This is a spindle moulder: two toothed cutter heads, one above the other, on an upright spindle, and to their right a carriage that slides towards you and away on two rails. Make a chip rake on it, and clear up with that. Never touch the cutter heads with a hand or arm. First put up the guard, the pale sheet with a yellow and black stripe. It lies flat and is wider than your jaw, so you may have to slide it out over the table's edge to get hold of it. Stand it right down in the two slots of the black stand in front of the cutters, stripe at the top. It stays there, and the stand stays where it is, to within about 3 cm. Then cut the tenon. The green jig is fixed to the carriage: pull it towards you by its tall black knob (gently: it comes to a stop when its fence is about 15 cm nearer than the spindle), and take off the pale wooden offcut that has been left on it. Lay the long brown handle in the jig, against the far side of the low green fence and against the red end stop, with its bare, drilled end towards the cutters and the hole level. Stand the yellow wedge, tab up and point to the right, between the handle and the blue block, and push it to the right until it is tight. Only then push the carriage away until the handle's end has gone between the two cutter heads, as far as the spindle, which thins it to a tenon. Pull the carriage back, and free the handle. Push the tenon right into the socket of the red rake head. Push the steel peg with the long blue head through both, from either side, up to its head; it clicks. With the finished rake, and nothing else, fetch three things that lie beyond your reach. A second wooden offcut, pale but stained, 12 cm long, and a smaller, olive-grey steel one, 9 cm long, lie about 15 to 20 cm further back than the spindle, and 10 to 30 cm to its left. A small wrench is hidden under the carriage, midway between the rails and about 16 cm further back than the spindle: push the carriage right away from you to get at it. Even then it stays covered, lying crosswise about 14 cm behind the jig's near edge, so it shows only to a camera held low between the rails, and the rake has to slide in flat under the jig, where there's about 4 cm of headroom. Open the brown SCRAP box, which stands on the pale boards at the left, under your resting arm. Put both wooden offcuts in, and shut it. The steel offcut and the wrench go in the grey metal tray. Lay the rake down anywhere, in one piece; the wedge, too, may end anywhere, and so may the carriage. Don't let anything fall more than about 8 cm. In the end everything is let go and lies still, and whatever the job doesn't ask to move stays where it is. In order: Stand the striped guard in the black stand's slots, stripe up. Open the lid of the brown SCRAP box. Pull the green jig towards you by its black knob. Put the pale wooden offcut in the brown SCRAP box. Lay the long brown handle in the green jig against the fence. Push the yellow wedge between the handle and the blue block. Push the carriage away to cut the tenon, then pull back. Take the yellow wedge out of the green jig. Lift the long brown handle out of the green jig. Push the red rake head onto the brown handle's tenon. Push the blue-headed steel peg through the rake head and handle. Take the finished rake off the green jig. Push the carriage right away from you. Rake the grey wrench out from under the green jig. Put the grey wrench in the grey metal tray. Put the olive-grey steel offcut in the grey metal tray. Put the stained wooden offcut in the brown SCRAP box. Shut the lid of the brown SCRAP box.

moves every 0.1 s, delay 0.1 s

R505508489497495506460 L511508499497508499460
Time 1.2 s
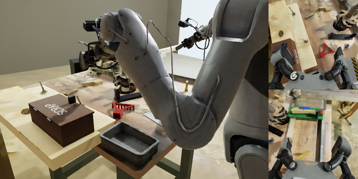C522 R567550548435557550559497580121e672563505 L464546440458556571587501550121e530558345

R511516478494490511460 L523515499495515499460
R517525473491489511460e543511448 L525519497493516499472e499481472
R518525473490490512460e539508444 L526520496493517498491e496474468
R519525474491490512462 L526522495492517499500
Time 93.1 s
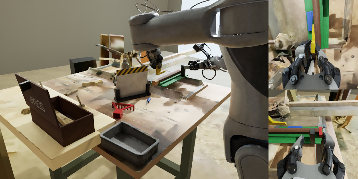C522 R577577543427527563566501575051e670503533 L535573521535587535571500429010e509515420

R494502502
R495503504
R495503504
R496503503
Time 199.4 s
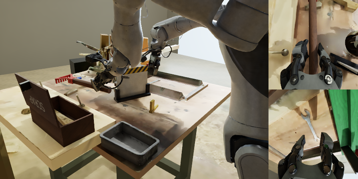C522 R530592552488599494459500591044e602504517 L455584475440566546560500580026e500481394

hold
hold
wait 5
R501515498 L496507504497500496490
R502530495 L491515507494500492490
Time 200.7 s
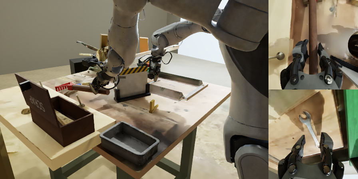C522 R531603551488599494460500592044e601511517 L453590477446574541560500580026e500484398

R499512499 L516506483499501499490
R499507499 L518503480
R499503499 L518502479500501501490e494500478
R500503498500499500460 L520502479e494502476
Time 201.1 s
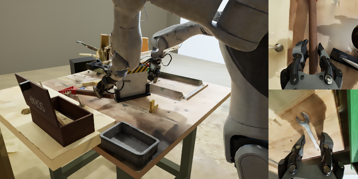C522 R530605552487599494460500592044e600513516 L460592469446574541561501579026e499483394

R501504497500499500460e498496499 L523503479
R502504498500500500469 L523502479501501499490
R504504498501500498486 L522502478
R503504497500499498491 L522502476500501500490
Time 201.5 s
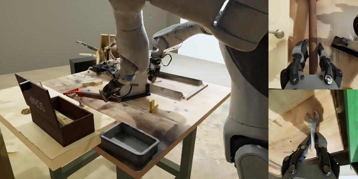C522 R530605552486599495460499592010e600512516 L469593461447573542562500579026e498484386

R502504497500499499491 L522502477
R502504498500500499491 L522503478e497505479
R502504497 L523503479500501500490e497507479
R502504497 L526504481501500500490
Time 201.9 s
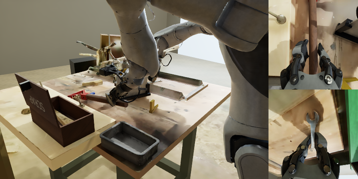C522 R530605552486599495460499592010e600512516 L477593452446573543563501578026e497485379

R502504497 L527505481
R502496497 L528506483501498499490
R502488497 L528506484501496500490
R501489499 L530506486500496500490e497512505
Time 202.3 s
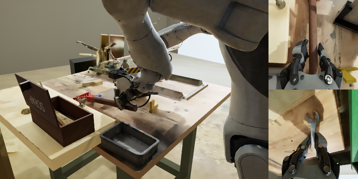C522 R531604550488599494459500591010e600511516 L487594446443571542560501580026e496489375

R498493502 L531506487500497499490e498510510
L529505488500498500490
L527505488500498500490
L526505489500498499490
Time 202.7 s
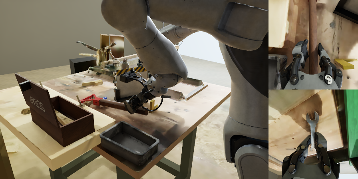C522 R531602551488599495460500591010e601509516 L497596441440570540556501583026e495494378

L525505489500498499490e500509518
L510500496501499501490e501497518
L495495503501502502490
L485487507504505506490
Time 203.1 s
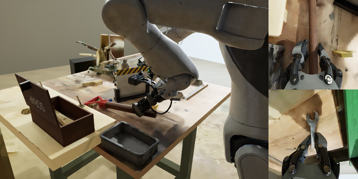C522 R531602551488599495460500592010e601509516 L502596439440569540555500583026e495495381

L482482506506507509490
L478485509502509504490e506469499
L473489514497511499490e511455500
L470485517497511500490
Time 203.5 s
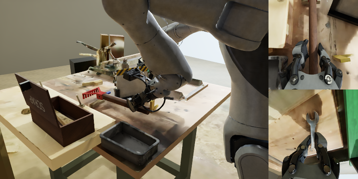C522 R531602551488599495460500591010e600509516 L494591444443565550567500575026e497486380

L470485516498510500490
L469486518497512499490
L469487517497511500490
L468486516497510500490
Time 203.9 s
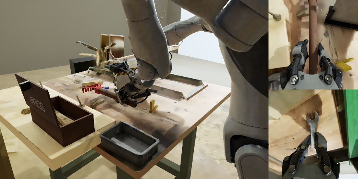C522 R531602551488599495460500591010e600509516 L483586451454569556578501562026e502473381

L470487517496511498490e508485498
L470486516497511499490e505490498
Re497496497 L470487517498510499490
Re497496497 L469490518497511499490
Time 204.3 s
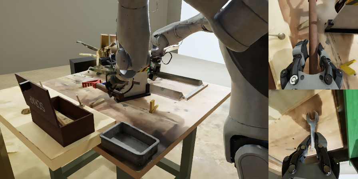C522 R530603550487599493460501592010e600509516 L473583458467573560587500548026e504468382

R501499503 L472490518498510500490
R500499502 L476494521499507500490
L479498526500507500490
L483499524500506500490e493515508
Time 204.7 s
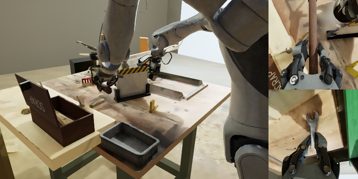C522 R531602551488599495460500591010e600508515 L463579468476574562593500537026e504470386

L487503525502502501490e492518508
L490505532505500501490
L494507532504501501490
L497505519
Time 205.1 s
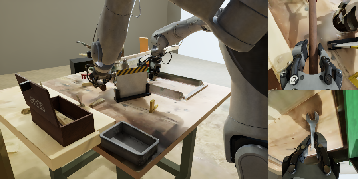C522 R531602551488599495460500591010e600508515 L458581479476571566594500534026e502476392

L498505514502500500490
L497505516503499501490
L499505517
L499504513502500500490e497511504
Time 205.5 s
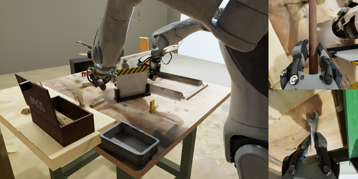C522 R531602551488599495460500591010e600508515 L457582486475569568594500535026e501480396

L498503510e497510501
L498503507501499500490
L499502506
L500501506501500501490
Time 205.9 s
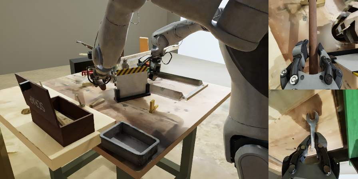C522 R531602551488599495460500591010e600508515 L457583489474567569594500535026e500483398

L499501506
L499502506501500500490
L500502506
L500501503
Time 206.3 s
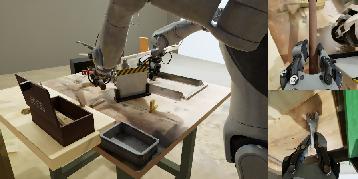C522 R531602551488599495460500591010e600508515 L456584492473566570594500535026e500484399

hold
hold
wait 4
R512500490500494500491 L497497505494499498490
R524500481500488500491 L493493510488499495490
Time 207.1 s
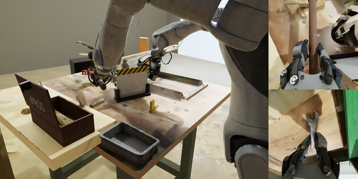C522 R531603549487599494456499590010e601505516 L456585491474570566593500536026e501485401

R525498485500491499491 L493488513492500497490
R525497486500492499491 L493496509495500499490
R527499481500488500491 L496509503494501498490
R523500484499491499491 L498510502496501499490
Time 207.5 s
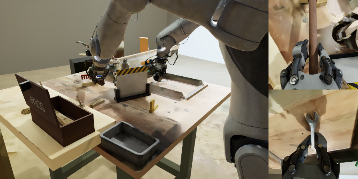C522 R541602542488599493442499581010e606494519 L454584495478578558593499536026e503485405

R524499484499491499491 L499503493497501499490
R527499481500488500491 L500498483497501499490
R523500484499492500491 L497497484
R523499484499492500491e518489508 L497496482498501500490e495495485
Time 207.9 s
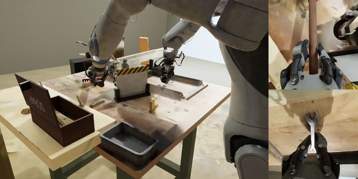C522 R550602535490599490431500573010e612486521 L454584491480580556594500535026e502484404

R527499481500488500491 L499495478497503499490e495493482
R521499481499491500491 L498495483
R521499482499491500491 L498495481498502499490
R526499481500488500491 L499495475496503499490
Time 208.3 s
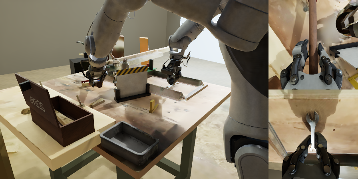C522 R559602528492599490421500561010e618482523 L454583484484583554595499531026e501482399

R523500483500491500491 L496496479497501500490
R520501484499492500491 L497494479497502500490
R523502482499490500491 L500494472496503499490
R516507488500494500491 L495492468496503499490
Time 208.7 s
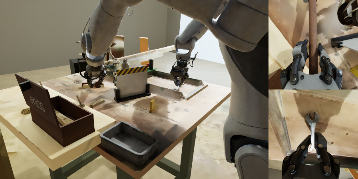C522 R569603521494599488413500549010e622480524 L454581474486585550596500527026e501478393

R505511495 L494491468496504499490e498494476
R501508499e502508505 L491490469495506499490e497497477
R501504499e503505504 L491490471495507499490
R501502499499500500525 L489491471495507500490
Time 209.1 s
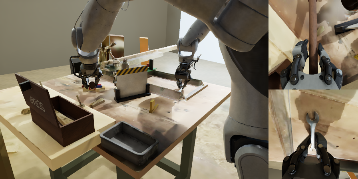C522 R570605520493599489412500548010e623480524 L452578462493589545598499518026e500476385

R501502499499500500525 L489491469495506500490
R501501500500501500519 L488491470495506500490
R502501499 L489491471495507500490
R503502499 L489492473495506500490
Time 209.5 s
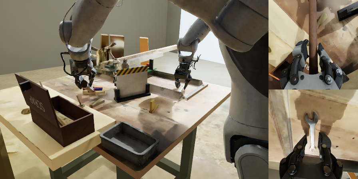C522 R569605520493599488412499548033e624480525 L448574451498592539600499507026e500475381

R503502499 L490493474495506500490e498503486
R503486499 L493495488498503501490e498504490
R503472499 L497496502
R499463501 L500496509
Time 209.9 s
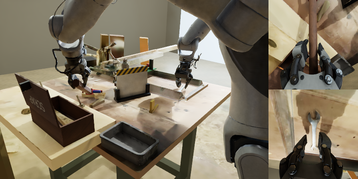C522 R571600520494599488412501548033e626477524 L445571445499593536600500502026e500475377

R503460509499503502500 L497486501507501500490
R508457517498505503500 L495476493513502500490
R512466525497508504500 L494483491509500500490
R513476527497509504500 L498494497e499505487
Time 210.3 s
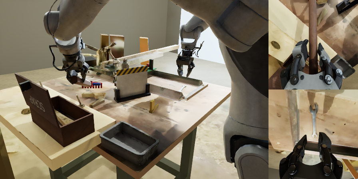C522 R573585525490598486415500553033e636470523 L444565444500588547600500501026e500475372

R515481528497510504500 Le498505494
R514481529497510505500
R515481530497510504500
R515482530497510504500
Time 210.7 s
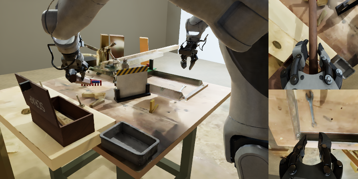C522 R580577536484597483423499564033e648469524 L444565445500588547600500500026e500476370

R508489518498506503500
R509489518498506503500
R513485523497508503500e514497497
R515482531497510504500e516497496
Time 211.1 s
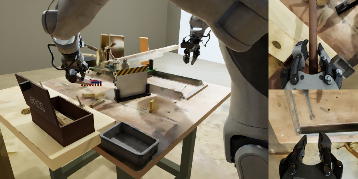C522 R584572544478595480430499572033e655469524 L444565444500588547600500500026e500476370

R509489520499506502500
R509489519498507503500
R513485523497508504500 Le499505496
R515484529497509504500 Le499505495
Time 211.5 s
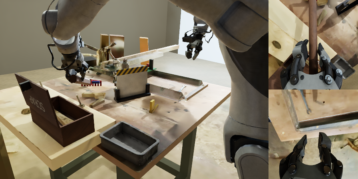C522 R589566553472594479438499579033e659468523 L444565444500589546600500500026e500477369

R509490518498506502500e502496497
R508492516499505501500
R508491514499505502500
R511492517501504500500
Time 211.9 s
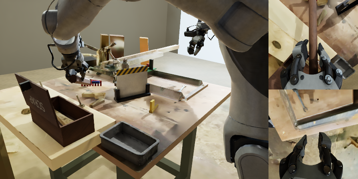C522 R592562560466592479445499584033e658466521 L444565444500588547600500500026e500478368

R508494512500503500500e480488492
R507496510500503499500e479490493
R507498508
R505499506500502499500
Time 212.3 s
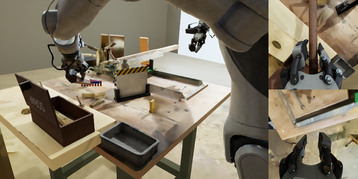C522 R594559564465591480448499586033e652462519 L444565444500588547600500500026e500478368

R504499505
R504499505499501500500
R504499505499501500500
R505500505 Le499505496
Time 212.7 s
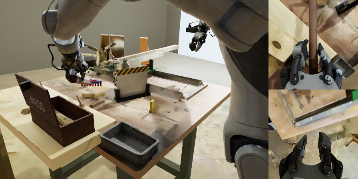C522 R595558566463590479450500587033e649461518 L444565444500588547600500500026e500478368

R504501503 Le499505496
R502501501
hold
hold
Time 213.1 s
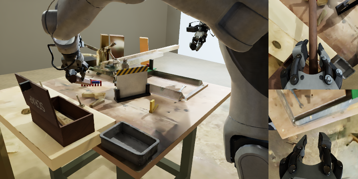C522 R596557567463591479451500587033e647461517 L444565444500588547600500500026e499479367

R501502500
R501502500
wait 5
L502499486502501500490
L505498471503501500490
L505497463504500500490
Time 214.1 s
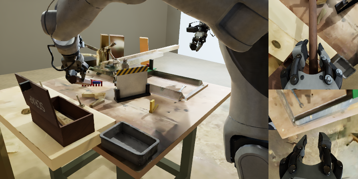C522 R596558567464591479450500587033e646461518 L445565438500588548600500499026e500479362

L505496478503500500490
L505496479503500500490
L506496472504501500490e511519460
L506498464504500500490e515528454
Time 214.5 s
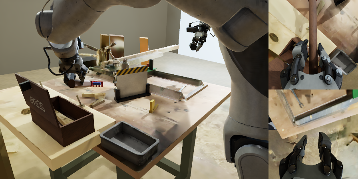C522 R596558567464591479450500587033e646461518 L447565427501586551600500498026e504483348

L504496480504500500490
L509495483504501500490
L515498474503501500490
L517500470505500500490
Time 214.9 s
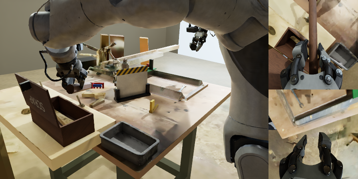C522 R596558567464591479450500587033e646461518 L451565415501585553600500498026e510495334

L510496487505501500490
L513495491505501500490
L520498482503501501490
L525502479505500500490
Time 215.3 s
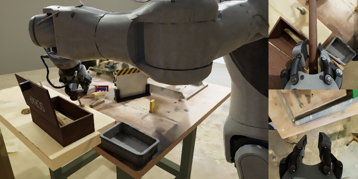C522 R596558567464591479450500587033e646461518 L458565406502583556600500496026e518513324

L516498487504500500490e520518488
L516501485503500500490e520509488
L522503478502502500490
L527505475503501499490
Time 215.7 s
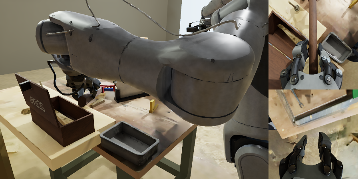C522 R596558567464591479450500587033e646461518 L466566399503580560600500495026e528522318

L517502485
L520504489503503500490e518448478
L528506487503505500490e515401479
L539512484502508499490e516405485
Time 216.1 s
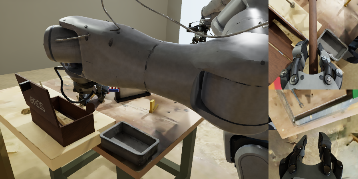C522 R596558567464591479450500587033e646461518 L471565394500577564600502498026e537516313

L551515492503511497490e515426492
L557517498503513496490e514449496
L555517499503512496490e514472497
L530511498501506497490
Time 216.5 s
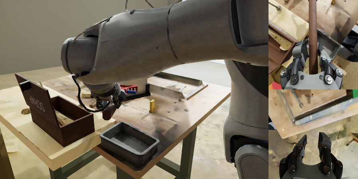C522 R596558567464591479450500587033e646461518 L489570393511573567599500483026e543498309

L523507502502504499490
L531508506504506499490
L537509507505507498490e507491499
L524505505503505499490e500485502
